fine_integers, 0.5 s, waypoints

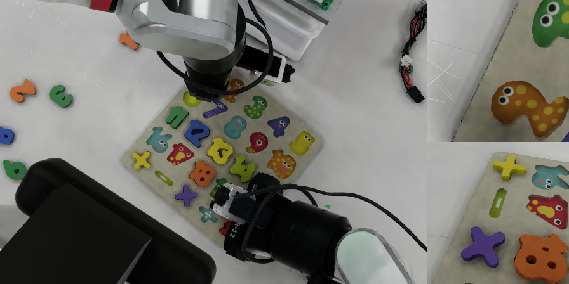R 200 -28 20, -11 82 -56, 99 13 0, 0. L 366 95 19, 0 -2 -100, -95 -32 0, 36. Camera 148 -45 826, 15 10 -98, 54 -84 0
20044,-2831,1989,-15074,-17234,-7993,0,36615,9512,1947,25422,-18145,268,3564

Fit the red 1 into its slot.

19947,-3067,1697,-15166,-17312,-7876,0,36651,9437,1799,25449,-18193,175,2438
